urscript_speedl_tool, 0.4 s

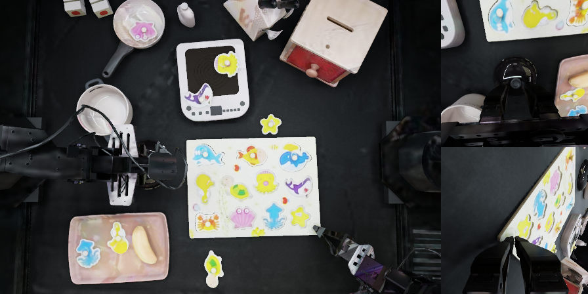R 230 653 -142, -63 67 39, -57 -74 37, 0. L -154 642 3, 24 97 0, -1 1 -100, 22. Camera 677, 2 100 7, 100 -2 0

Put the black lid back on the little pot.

speedl(in_tool([0.000, 0.000, 0.000, 0.00, 0.00, 0.00]), a=5) # right
rq_move(255) # right
speedl(in_tool([0.013, -0.019, -0.123, 0.00, -0.01, 0.00]), a=5) # left
rq_move(255) # left
